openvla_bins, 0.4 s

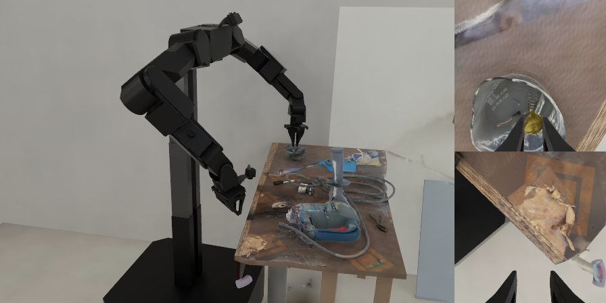R 27 183 1424, 29 82 50, 55 29 -79, 27. L 324 -35 2167, -2 97 23, -99 1 -12, 14. Base. Camera 792, 0 -94 -34

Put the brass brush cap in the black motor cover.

128 128 128 128 128 128 74 135 127 138 129 126 125 24 128 128 128
